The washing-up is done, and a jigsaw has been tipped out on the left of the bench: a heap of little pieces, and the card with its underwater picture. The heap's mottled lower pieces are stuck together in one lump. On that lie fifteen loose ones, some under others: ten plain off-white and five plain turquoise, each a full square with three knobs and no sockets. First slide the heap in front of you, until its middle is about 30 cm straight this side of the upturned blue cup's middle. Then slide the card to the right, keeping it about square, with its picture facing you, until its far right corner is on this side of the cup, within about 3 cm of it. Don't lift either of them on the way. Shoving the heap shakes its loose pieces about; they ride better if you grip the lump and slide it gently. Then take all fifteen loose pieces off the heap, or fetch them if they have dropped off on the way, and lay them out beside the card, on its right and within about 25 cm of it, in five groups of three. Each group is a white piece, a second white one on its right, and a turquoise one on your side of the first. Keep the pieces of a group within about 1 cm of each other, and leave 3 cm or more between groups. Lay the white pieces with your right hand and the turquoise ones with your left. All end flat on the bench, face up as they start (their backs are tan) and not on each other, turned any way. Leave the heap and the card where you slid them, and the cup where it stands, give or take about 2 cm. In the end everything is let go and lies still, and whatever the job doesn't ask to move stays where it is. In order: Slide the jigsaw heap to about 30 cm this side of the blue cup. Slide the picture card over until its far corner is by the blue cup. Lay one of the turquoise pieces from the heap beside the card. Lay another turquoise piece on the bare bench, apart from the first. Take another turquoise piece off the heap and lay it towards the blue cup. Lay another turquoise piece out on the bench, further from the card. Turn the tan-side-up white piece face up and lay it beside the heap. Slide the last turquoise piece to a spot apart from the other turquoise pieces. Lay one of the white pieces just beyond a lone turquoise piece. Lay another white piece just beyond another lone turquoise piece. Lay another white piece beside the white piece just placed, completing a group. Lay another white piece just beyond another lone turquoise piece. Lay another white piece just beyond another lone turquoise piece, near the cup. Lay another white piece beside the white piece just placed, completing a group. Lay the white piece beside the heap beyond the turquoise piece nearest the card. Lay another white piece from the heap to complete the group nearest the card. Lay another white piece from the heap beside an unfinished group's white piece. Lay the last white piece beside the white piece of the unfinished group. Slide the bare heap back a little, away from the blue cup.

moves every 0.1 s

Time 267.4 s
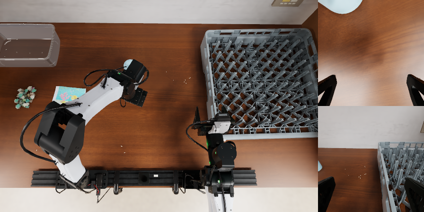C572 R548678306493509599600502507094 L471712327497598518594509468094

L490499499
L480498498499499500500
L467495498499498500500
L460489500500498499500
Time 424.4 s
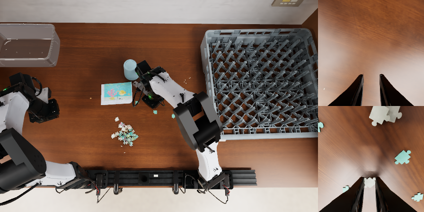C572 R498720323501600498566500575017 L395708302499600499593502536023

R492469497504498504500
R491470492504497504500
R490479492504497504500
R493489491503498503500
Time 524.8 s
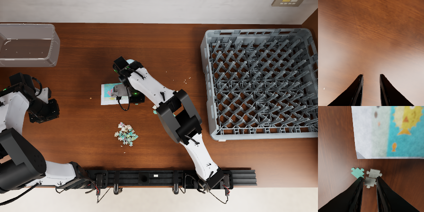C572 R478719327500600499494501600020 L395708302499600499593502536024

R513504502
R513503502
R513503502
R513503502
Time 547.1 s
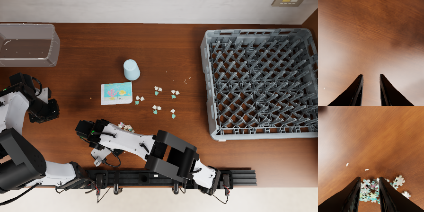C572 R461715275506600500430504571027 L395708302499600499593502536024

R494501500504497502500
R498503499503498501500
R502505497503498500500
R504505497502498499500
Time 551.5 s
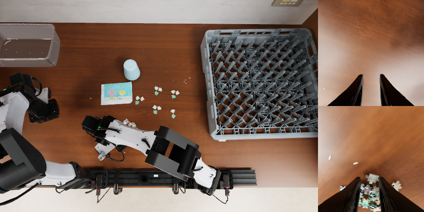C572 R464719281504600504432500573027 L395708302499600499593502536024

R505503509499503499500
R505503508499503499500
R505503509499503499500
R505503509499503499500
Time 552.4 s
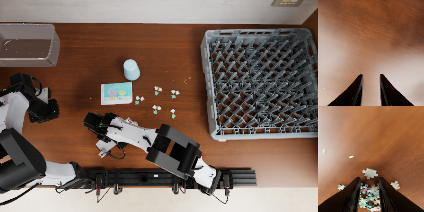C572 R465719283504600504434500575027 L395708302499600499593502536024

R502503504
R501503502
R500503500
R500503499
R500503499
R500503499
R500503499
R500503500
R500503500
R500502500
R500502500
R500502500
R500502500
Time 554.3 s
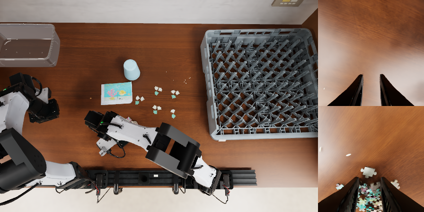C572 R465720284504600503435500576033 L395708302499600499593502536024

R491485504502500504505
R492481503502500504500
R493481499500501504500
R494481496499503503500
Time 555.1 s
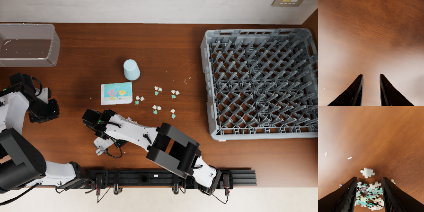C572 R463717283502600499438502578036 L395708302499600499593502536024

R497497495
R498499495
R500501495
R502503494
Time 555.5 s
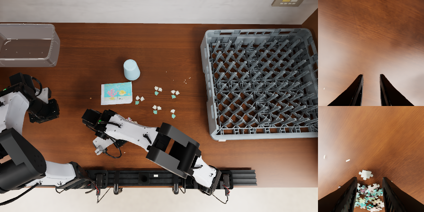C572 R462717283501600499439501579036 L395708302499600499593502536024

R504503494
R504501494
R503499494
R503499494
R503499494
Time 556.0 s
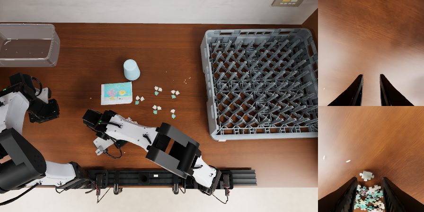C572 R463718282501600499439501579036 L395708302499600499593502536024

R503499495
R501497495
R499496497
R498495498
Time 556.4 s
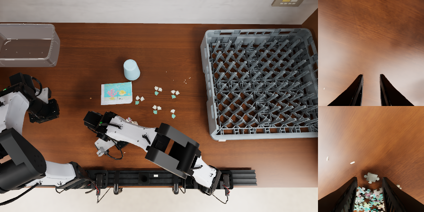C572 R463719281503600499439503579036 L395708302499600499593502536024

R498494499
R498494500
R498494500
R499495501
R499496501
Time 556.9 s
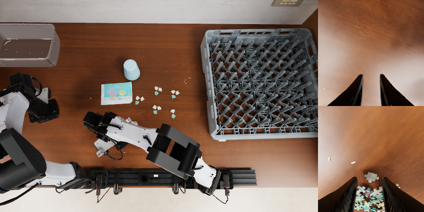C572 R463718281501600499438502579036 L395708302499600499593502536024

hold
hold
hold
R500503500500500500494
R500506500500500500494
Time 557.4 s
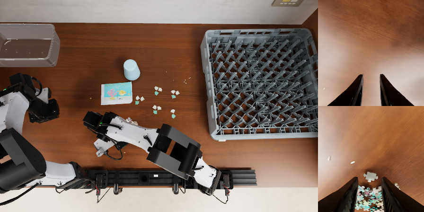C572 R463718281501600499438501579032 L395708302499600499593502536024

R500508500
R501509500
R501509500
R502510500
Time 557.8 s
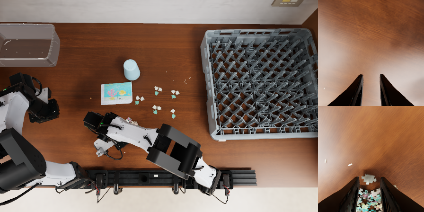C572 R462719281499600500438500579030 L395708302499600499593502536024

R503510499
R503510499
R503509499
R503508499
R503508499
R503508499
R502508499
R502508499
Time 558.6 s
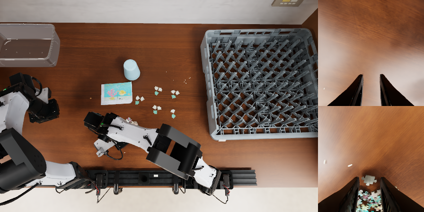C572 R462720281499600500438500579030 L395708302499600499593502536024

R502508500
R502506500
R501504500
hold
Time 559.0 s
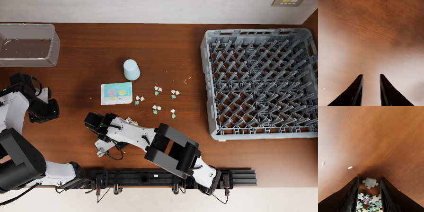C572 R463721281501600499438501579030 L395708302499600499593502536024

hold
hold
R500501500500500500487
R500501500500500500487
R501501500500500499494
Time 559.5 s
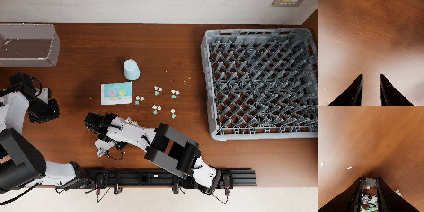C572 R463721281500600500438501579020 L395708302499600499593502536024

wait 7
R495494502501500502500
R490488505502500505500
R490476505502500505500
R492465504502500504500
R493463507502502505500
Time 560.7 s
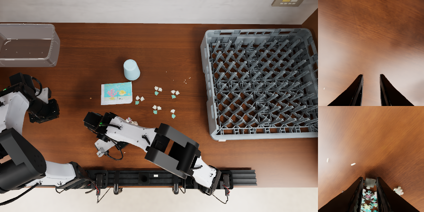C572 R463719281503600498439503579020 L395708302499600499593502536024

R494464510503504507500
R504468516503508507500
R512469521504512507500
R524473527503514506500
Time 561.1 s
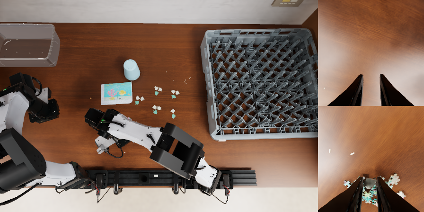C572 R466715284502600499444502583020 L395708302499600499593502536024

R534479528503514504500
R529483523502511504500
R529483523503510504500
R529483524503510505500
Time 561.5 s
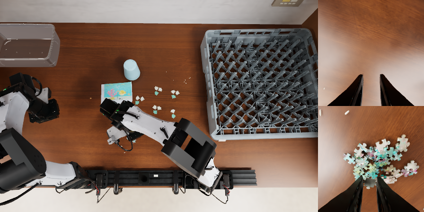C572 R478715289503600498455504589020 L395708302499600499593502536024

R527483522503509505500
R528483524504509505500
R530484524504509504500
R527485522503507504500
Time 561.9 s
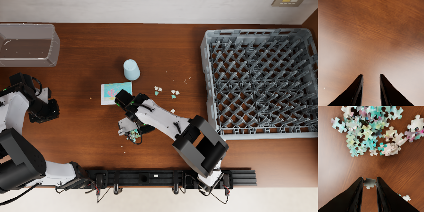C572 R488714295503600497466504594020 L395708302499600499593502536024

R528485524504507504500
R531486524504507504500
R528485522504506504500
R529485523504506503500
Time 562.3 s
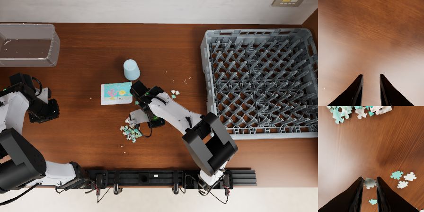C572 R499714301503600496476504597020 L395708302499600499593502536024

R531486524504506503500
R529487521504506503500
R531487522504506503500
R532486523504507503500
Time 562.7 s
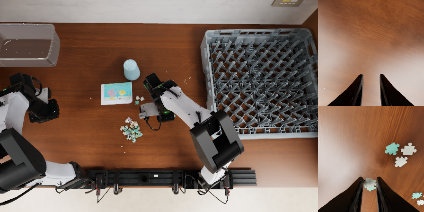C572 R507714306503600495485505599020 L395708302499600499593502536024

R529486521504506503500
R527489519504507502500
R524490518504507502500
R519491514504505502500
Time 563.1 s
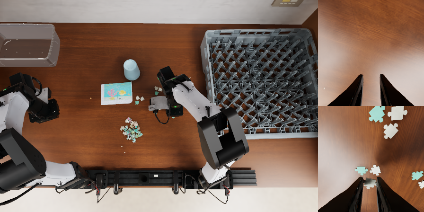C572 R518714312502600495496505600020 L395708302499600499593502536024

R514495511504504502500
R509500508504504501500
R507504505503503501500
R506506502502502501500
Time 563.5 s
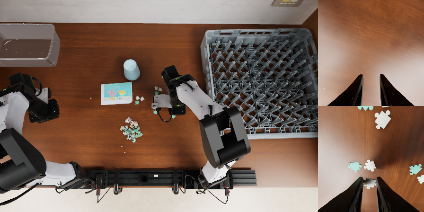C572 R520716313501600497499503600020 L395708302499600499593502536024

R506506500
R506506499
R505506500
R505505500
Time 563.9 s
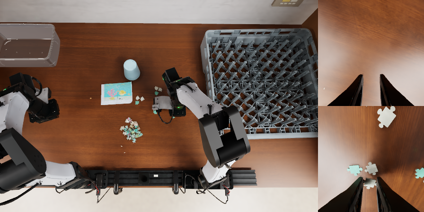C572 R520719313501600497500503600020 L395708302499600499593502536024

R505504500
R505503501
R504502502
R504501501
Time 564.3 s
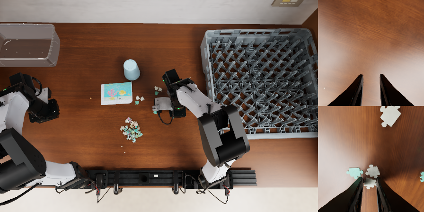C572 R521720312501600497500503600020 L395708302499600499593502536024

R504500501
R504499502
R503498503
R503498503
R503498502
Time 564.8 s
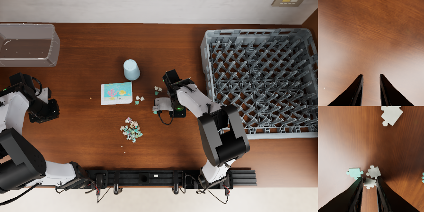C572 R521721312501600497500503600020 L395708302499600499593502536024

R503498502
R502497501
R502497501
R502497501
R502497501
R502497501
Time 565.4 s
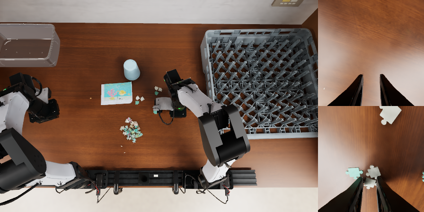C572 R521721312500600497501503600020 L395708302499600499593502536024

R502497501
R501498501
R500498502
R499498502
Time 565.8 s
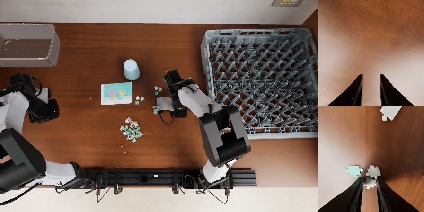C572 R522721312501600497501503600020 L395708302499600499593502536024

R499498502
R498498501
R498498501
R498498501
R498499501
R498499501
R498499501
hold
R498499501
hold
R499500501
R501500502
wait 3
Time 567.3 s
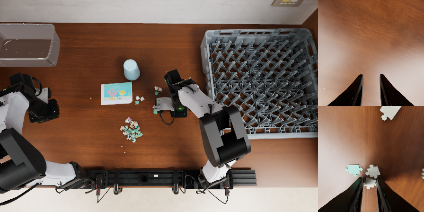C572 R522721312501600498500502600020 L395708302499600499593502536024

hold
hold
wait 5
R498498502501500500507
R498497503501500501506
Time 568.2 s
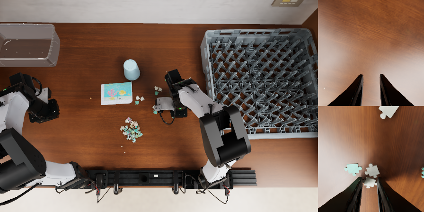C572 R522721312501600498501502600024 L395708302499600499593502536024

R496487507503500501500
R494478511505500502500
R491476510505501502500
R489479504503503501500
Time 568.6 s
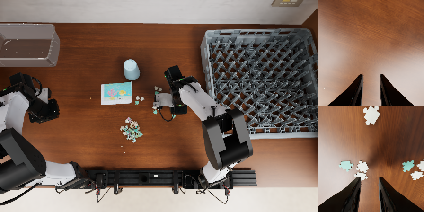C572 R521715316499600503501497600026 L395708302499600499593502536024

R477487496500505500500
R465492491499507500500
R468495492499506500500
R469499491498509499500
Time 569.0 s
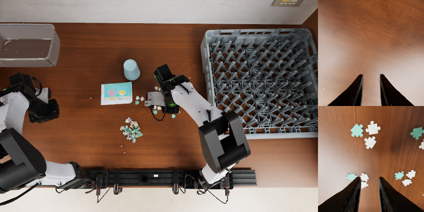C572 R512711316497600505502495600026 L395708302499600499593502536024

R466503489496510498500
R469505490496509498500
R468507488496509497500
R466506488496510497500
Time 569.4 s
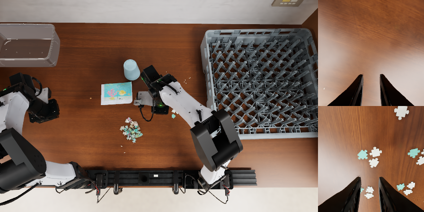C572 R501710314497600504509496600026 L395708302499600499593502536024

R470506490496509497500
R468506489497509497500
R466507488496510497500
R470507489497509497500
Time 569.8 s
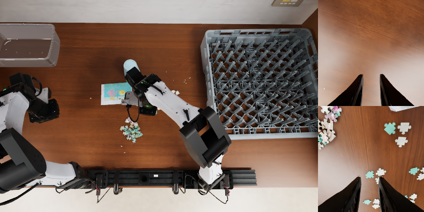C572 R489709312497600503515498599026 L395708302499600499593502536024

R470509489497509497500
R472509489496509496500
R471509490497508497500
R480510491497507497500
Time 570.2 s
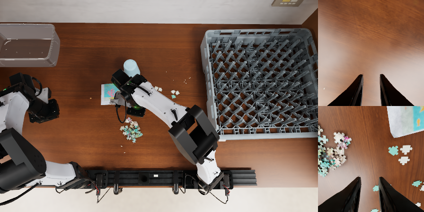C572 R480708311497600502520499598026 L395708302499600499593502536024

R486515491497506497500
R489519492497506497500
R489521491497505496500
R493521491497504496500
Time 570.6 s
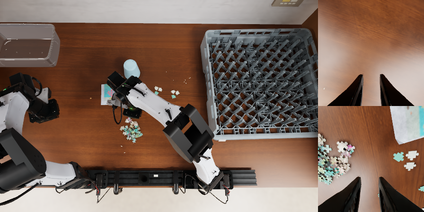C572 R477711310499600500524500597026 L395708302499600499593502536024

R496518492498503497500
R499518493498502498500
R502519491498501497500
R506522488497501496500
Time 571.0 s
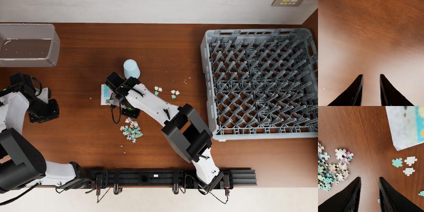C572 R475712311497600502525499597026 L395708302499600499593502536024

R508523486496501495500
R507520487496501495500
R506516488497501496500
R505515488497501496500
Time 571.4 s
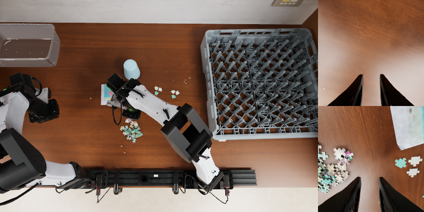C572 R476714310497600502525499597026 L395708302499600499593502536024

R506515488497501496500
R504513489497501496500
R505513489497501496500
R503511491497501496500
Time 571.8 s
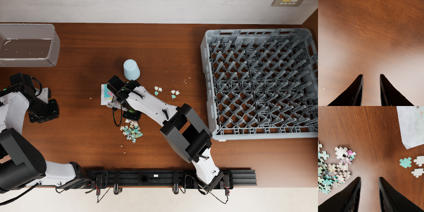C572 R476715308498600501526500597026 L395708302499600499593502536024

R504509494498501497500
R503507496
R503505498
R501503499
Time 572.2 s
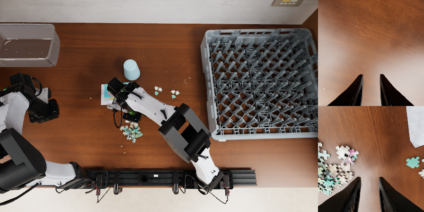C572 R477717307500600499527501596026 L395708302499600499593502536024

hold
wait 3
R501503500
R501506500
R501507499
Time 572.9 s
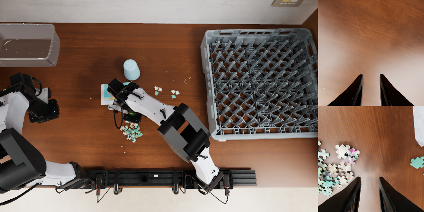C572 R478719306501600498527501596026 L395708302499600499593502536024

R500507501
R499507501
R499505502
R499504501
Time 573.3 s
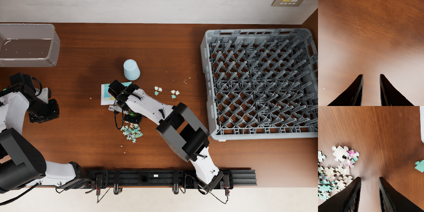C572 R478721306501600498527502596026 L395708302499600499593502536024

R499502502
R499501502
R499500502
R499500502
hold
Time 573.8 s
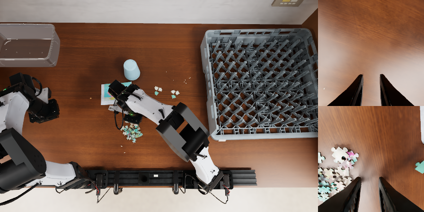C572 R477721306500600499527501596026 L395708302499600499593502536024

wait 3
R499500499
R499500498
R499500495
R498499493
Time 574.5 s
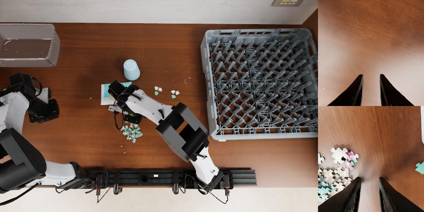C572 R477721306501600499527500596026 L395708302499600499593502536024

R498499490
R497499487
R496499484
R495499482
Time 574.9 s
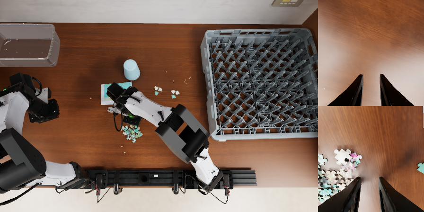C572 R477721305501600501527498596026 L395708302499600499593502536024

R497499484
R497499484497500501500
R498499483497500501500
R498499484497500501500
